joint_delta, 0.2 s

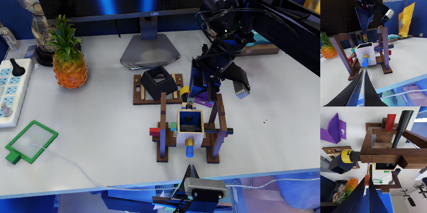R joints 8 118 112 -74 -20 115, 427 -182 154, 8 35 -93, -96 27 2, 9. L joints -76 142 64 84 -58 17, 274 -137 69, 96 -28 0, -27 -94 -19, 6. Camera 71 -12 607, 59 -15 -80, -25 -97 0

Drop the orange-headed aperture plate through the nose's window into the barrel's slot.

R499493477521497502491 L500500500500500500499
